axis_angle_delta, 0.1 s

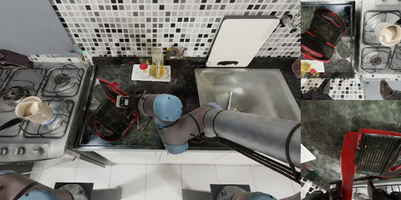R 403 106 334, 45 52 -72, -84 52 -15, 48. L 370 386 614, 48 -2 -88, 3 100 0, 88. Camera 74 -4 948, 48 1 -87, 1 -100 -1

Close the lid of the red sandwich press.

right position: -1.7 1.2 -0.6; rotation: -0.25 -0.65 0.72 6.7; gripper: 4.8
